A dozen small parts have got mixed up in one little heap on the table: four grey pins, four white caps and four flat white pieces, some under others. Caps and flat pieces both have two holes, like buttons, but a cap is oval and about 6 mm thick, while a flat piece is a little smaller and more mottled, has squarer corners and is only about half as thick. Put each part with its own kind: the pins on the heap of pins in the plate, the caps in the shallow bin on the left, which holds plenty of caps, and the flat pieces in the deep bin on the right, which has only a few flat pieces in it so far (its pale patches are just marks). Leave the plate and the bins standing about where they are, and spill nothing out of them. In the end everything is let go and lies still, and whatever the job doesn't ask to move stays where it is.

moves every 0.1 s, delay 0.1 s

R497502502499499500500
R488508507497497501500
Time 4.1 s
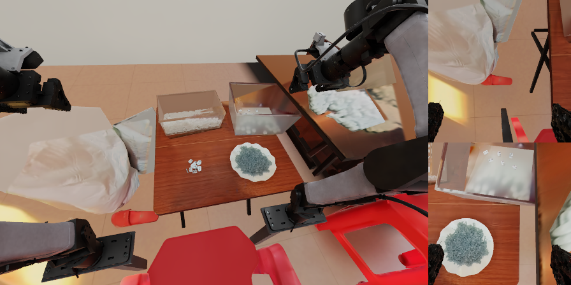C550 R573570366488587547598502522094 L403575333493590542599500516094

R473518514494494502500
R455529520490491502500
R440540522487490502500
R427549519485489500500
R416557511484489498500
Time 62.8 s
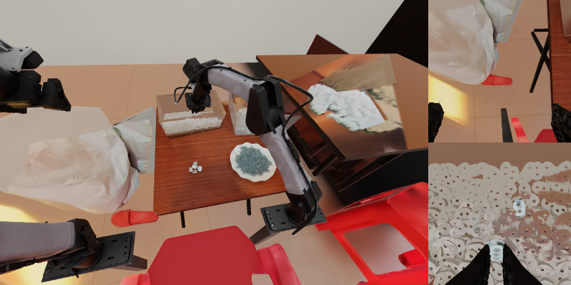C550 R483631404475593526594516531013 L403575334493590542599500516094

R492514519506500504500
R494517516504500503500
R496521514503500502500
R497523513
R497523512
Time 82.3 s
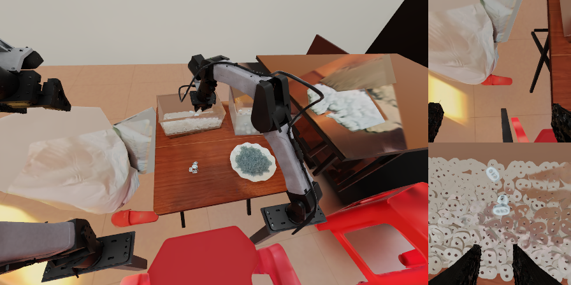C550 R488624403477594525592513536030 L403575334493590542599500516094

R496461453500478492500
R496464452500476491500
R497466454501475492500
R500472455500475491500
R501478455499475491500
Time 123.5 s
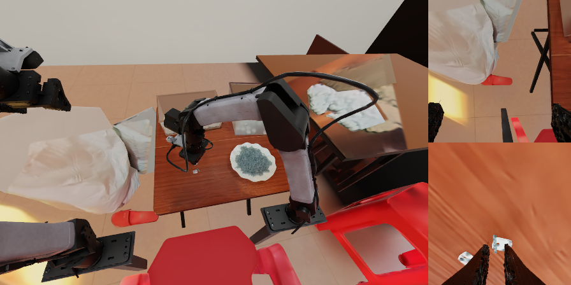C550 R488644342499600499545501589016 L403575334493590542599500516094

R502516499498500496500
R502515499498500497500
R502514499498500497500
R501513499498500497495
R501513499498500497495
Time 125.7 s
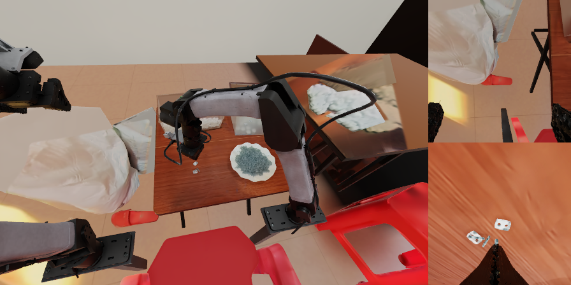C550 R489637342506600495545502589001 L403575334493590542599500516094

R499473502503500505500
R498475503503500505500
R497479504503500505500
R496488503502500503500
R498497502
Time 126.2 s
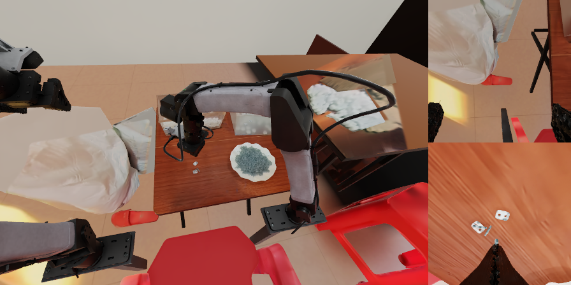C550 R488629342501600498545502589001 L403575334493590542599500516094

R500503501
R501504501
R500504500
R500504500
R500504500
R500504500
R500504500
R500503500
R500503500
R499480500500507500500
R499457500500513500500
R512453500500519500500
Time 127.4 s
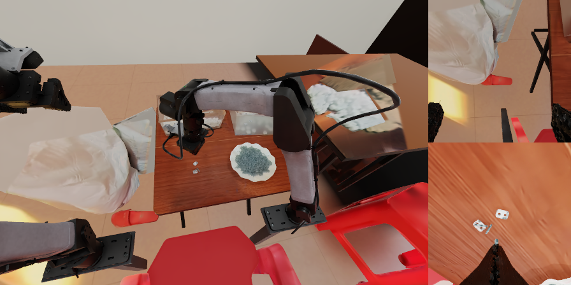C550 R488626342500600498546502589001 L403575334493590542599500516094

R530463497499522498500
R537483493497518495500
R542487496497519497500
R543490497499520499500
R549496497499523500500
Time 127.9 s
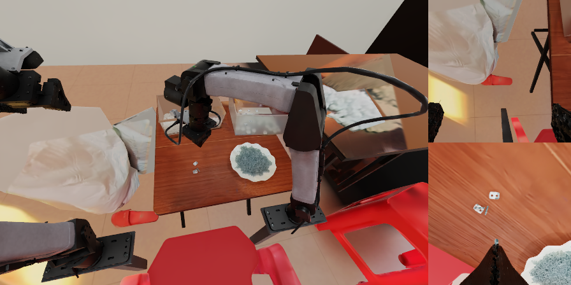C550 R495617343501600497563501577001 L403575334493590542599500516094

R547498499501524501500
R542502502502525503500
R537506504503525504500
R536509504503525504500
R536510504504524504500
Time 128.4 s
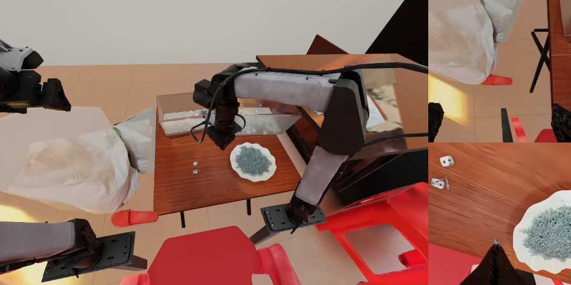C550 R517619342504600495584500554001 L403575334493590542599500516094

R535510504504524504500
R536510505504524504500
R534512505504524504500
R534516505504524503500
R528521504504517503500
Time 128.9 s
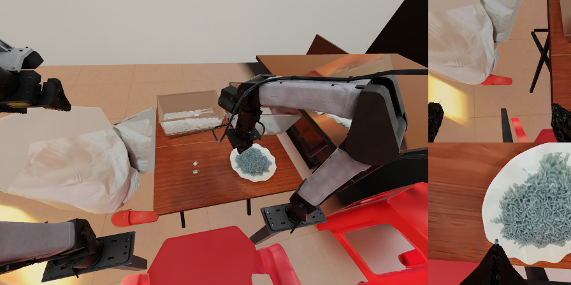C550 R533625343503600495596499527001 L403575334493590542599500516094

R521523504504510503500
R513521505504505504500
R507518506505502504500
R504515507505501504500
R502513506505499504500
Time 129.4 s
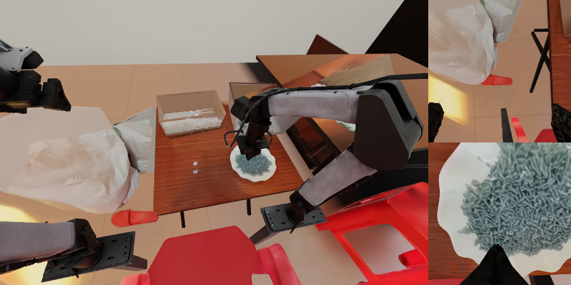C550 R540633343502600494598499517001 L403575334493590542599500516094

R502511505504499504500
R502509504504499503500
R502508504503499503500
R503508503503499502500
R503507503503499502500
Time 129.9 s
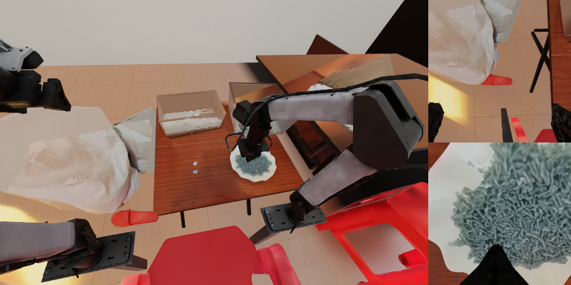C550 R541637343501600496599500517001 L403575334493590542599500516094

R502507502502499502500
R501507502502499502500
R501505501502499502522
R501505500501499501522
R501504500501499501513
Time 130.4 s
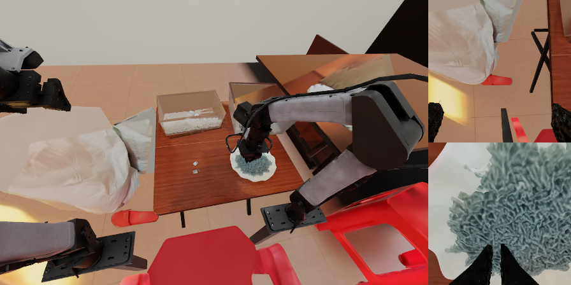C550 R541638344500600497599500517022 L403575334493590542599500516094

R501503501
R501503500
R501503500
R501503500
hold
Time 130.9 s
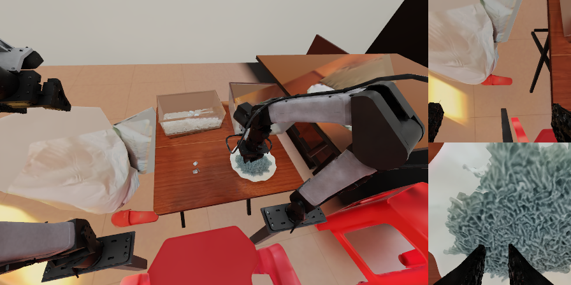C550 R542639344500600497598500518022 L403575334493590542599500516094

hold
hold
hold
R491476500
R483454500
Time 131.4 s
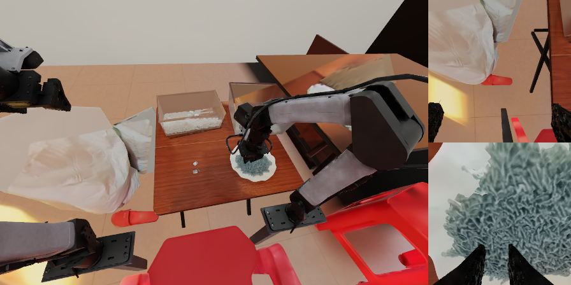C550 R542639344500600498598500518022 L403575334493590542599500516094

R467441501500504501500
R457440499500509500500
R460456491497516498500
R466473488493521495500
R470483488492525494500
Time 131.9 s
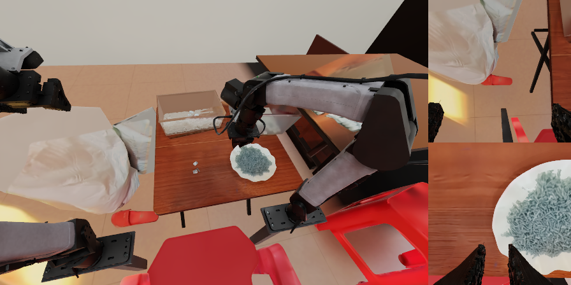C550 R524619347494600504599506513022 L403575334493590542599500516094

R469484491493526495500
R465484492495527496500
R463486493496527496500
R462493493496527496500
R462498493496527495500
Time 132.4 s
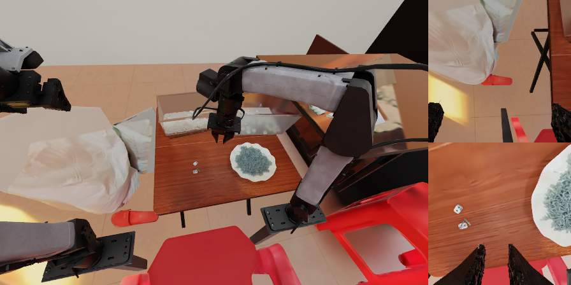C550 R508613347494600502599506487022 L403575334493590542599500516094

R462502494496527495500
R461505495496527495500
R463511494497526496500
R465517494497526497500
R478528493497526497500
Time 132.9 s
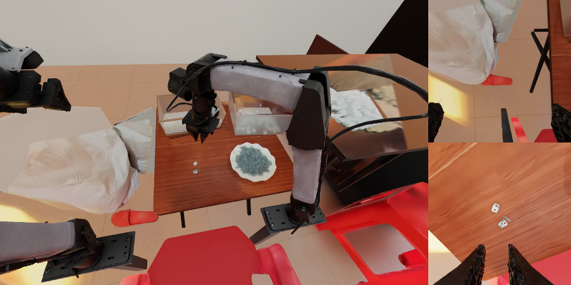C550 R491615347495600501592505461022 L403575334493590542599500516094

R486537495498526498500
R494545497499525499500
R497548497500523500500
R495536498501518501500
R493528500502512503500
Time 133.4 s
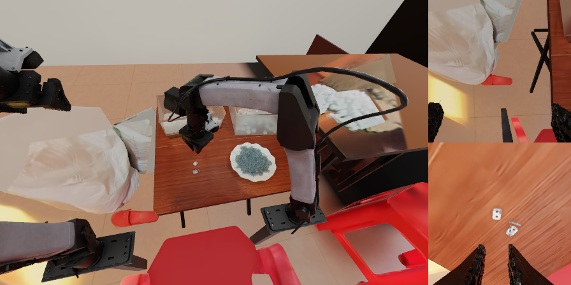C550 R491630345498600499579501439022 L403575334493590542599500516094

R491522501502507503500
R495523499502505502500
R495519499501504502500
R496516499501503501500
R494512499
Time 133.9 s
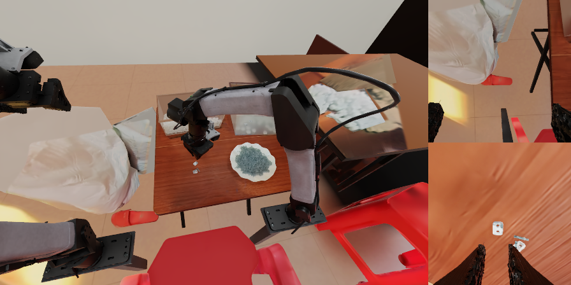C550 R491637345495600501576505435022 L403575334493590542599500516094

R494512498
R495513497
R495515496499502498500
R497517495499502498500
R498518495499502497500
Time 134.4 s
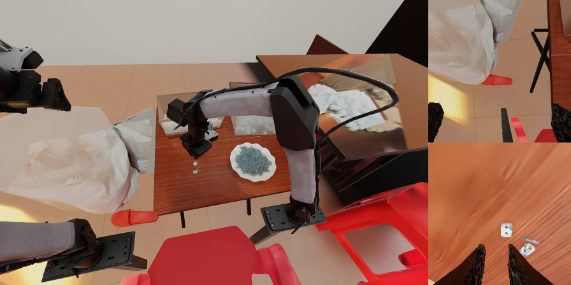C550 R489638347492600503576508435022 L403575334493590542599500516094

R499517494498502497500
R499514494498502497500
R499513493498502497500
R500513493498502496500
R500513493498502496500
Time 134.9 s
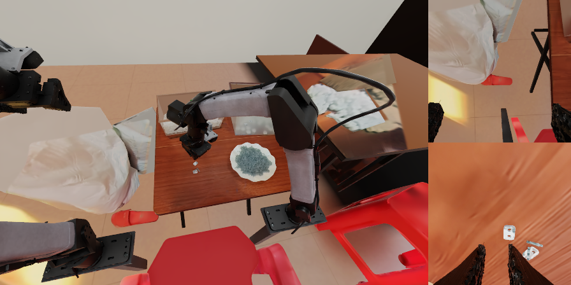C550 R488639347492600503576508435022 L403575334493590542599500516094

R501511494498502497500
R501505497
hold
hold
hold
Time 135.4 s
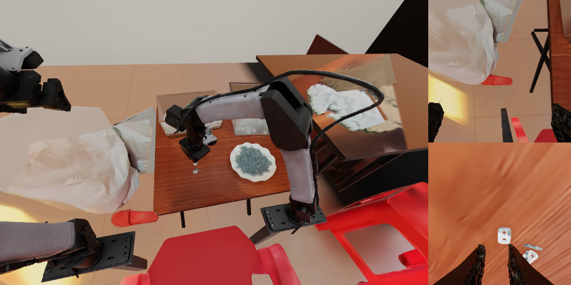C550 R488642345494600502574505433022 L403575334493590542599500516094

R502503499500500498500
R503508499499499497500
R504512498498499496500
R505514498498499496500
R505513498498499496500
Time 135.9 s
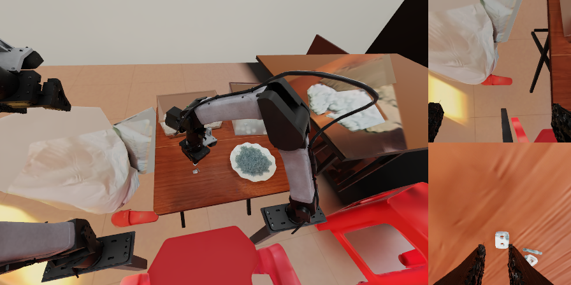C550 R489645345497600500574502433022 L403575334493590542599500516094

R505512498498499496500
R504511498499499496500
R504510498499499497500
R504508499499499497500
R504508499499499497500
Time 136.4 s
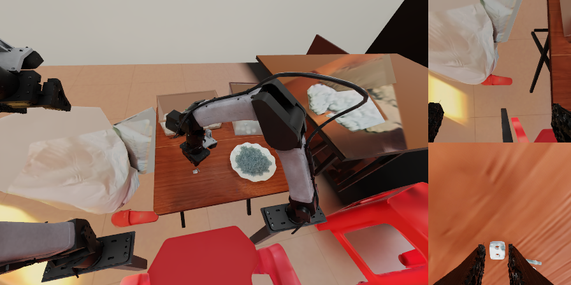C550 R489647344498600499574501433022 L403575334493590542599500516094

R504508499499499497500
R504508498499499497500
R504508499499499497500
R504508498499499497500
R504509499499499497495
R504508499499499497495
R503508499499499497494
R503508499499499497494
R503508499499499497494
R503508499499499497495
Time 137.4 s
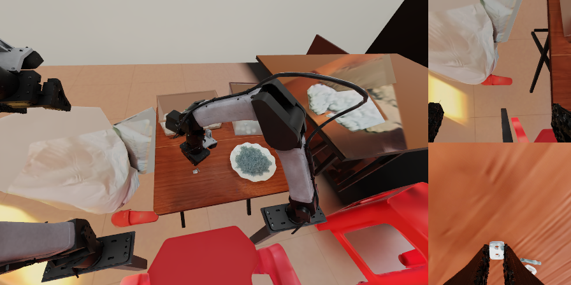C550 R489647344499600499574500433012 L403575334493590542599500516094

R504508499499499497495
R504508499499499497495
R504508499499499497495
R504508498499499497495
R504508499499499497495
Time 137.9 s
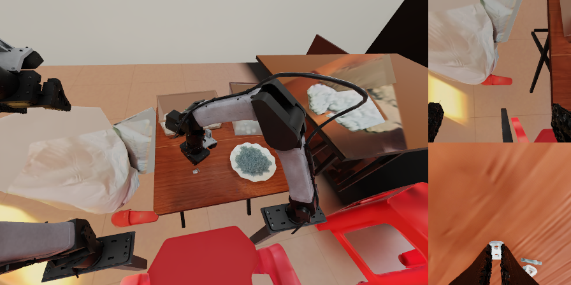C550 R489647344499600499574500433010 L403575334493590542599500516094

R502491499500499499507
R501475500
R501453500
R500433501
R501442500
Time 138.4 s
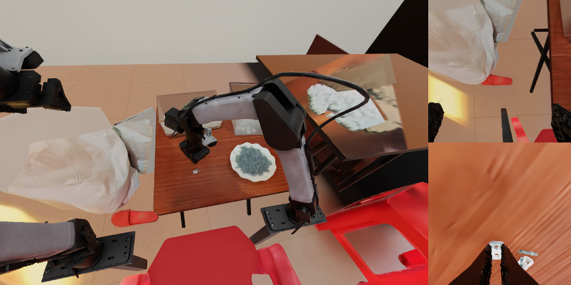C550 R489643345500600498574499433010 L403575334493590542599500516094

R507458497
R510472495
R507475497
R503475500503499503500
R502475501503499504500
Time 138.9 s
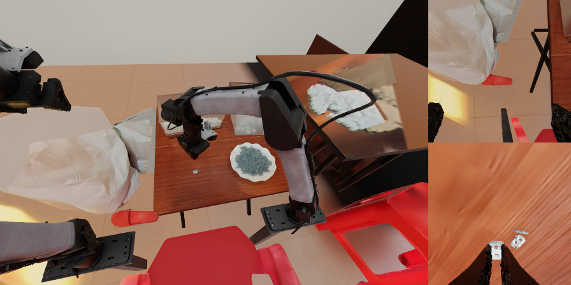C550 R489636344502600497574496433010 L403575334493590542599500516094

R501477502503499504500
R501484501502500502500
R501494501
hold
R499502502
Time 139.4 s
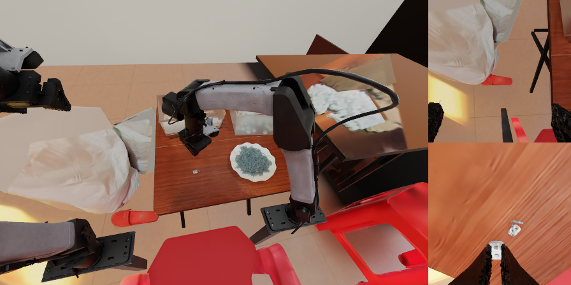C550 R490630344499600498575500433010 L403575334493590542599500516094

R498501503
R498502503
R499502502
R500504501
R500504500
R500504500
R500504500
R500504500
R515491514500496500500
R529479528500493500500
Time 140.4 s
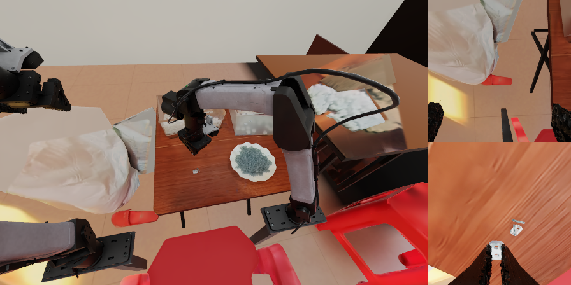C550 R489629345499600499575501434010 L403575334493590542599500516094

R541467540500490500500
R548455545500488500500
R547447542502485502500
R547445537503483503500
R544452529504482503500
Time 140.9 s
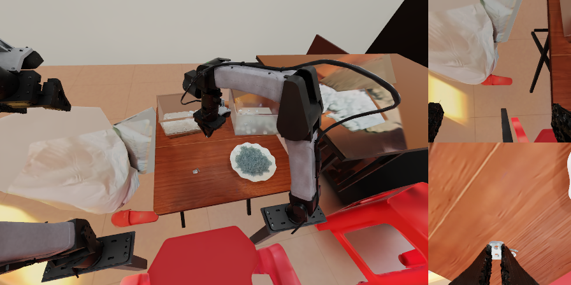C550 R504618364498600500581501441010 L403575334493590542599500516094

R539458525505483503500
R528469514505485503500
R524473515505486503500
R526475519506486503500
R530477526507485503500
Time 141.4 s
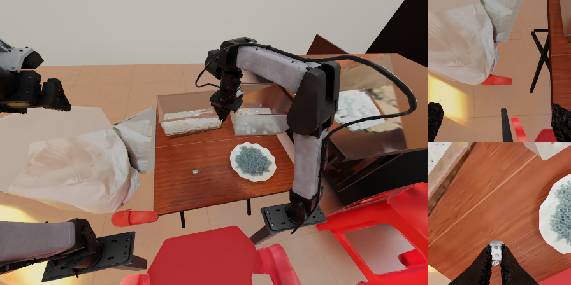C550 R516610374496600503589505454010 L403575334493590542599500516094

R533479529507485502500
R532482529507484502500
R530484530507484501500
R530489530506484500500
R530493531506484499500
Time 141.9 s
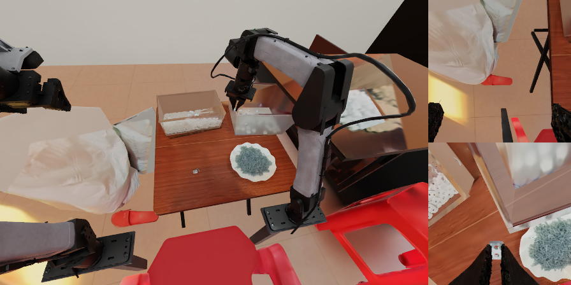C550 R529605386493599509594510468010 L403575334493590542599500516094

R530500532504484498500
R530504532503484497500
R529509532502484497500
R529512530501484497500
R526520528500484497500
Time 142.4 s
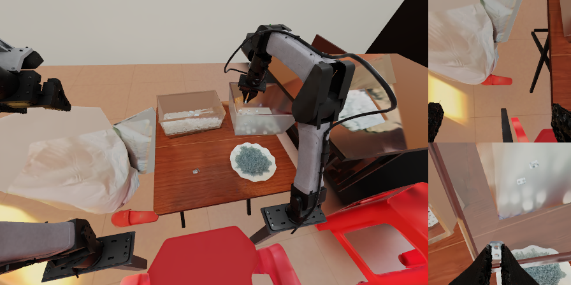C550 R541606399494599512598508484010 L403575334493590542599500516094

R524526526498484497500
R521531524497484497500
R519533525498484498500
R519533524499485498500
R518532526501486499500
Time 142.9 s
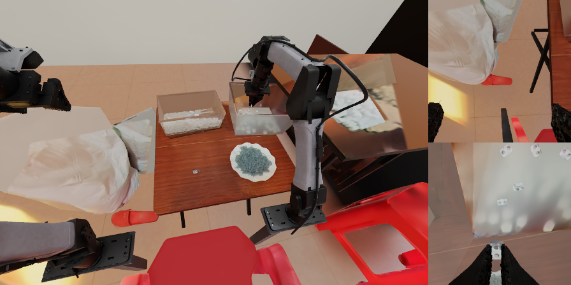C550 R550619405498600503600502500010 L403575334493590542599500516094

R516534527504490500500
R514536527505494501500
R510539522505496501500
R507541517504498501500
R504538513503498501500
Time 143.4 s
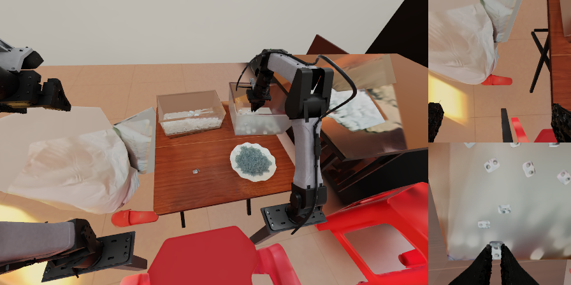C550 R555631411498600503600502508010 L403575334493590542599500516094

R502532513505499502500
R501527513505499502500
R501524511505500502500
R501518511505500502500
R501517509504500502500
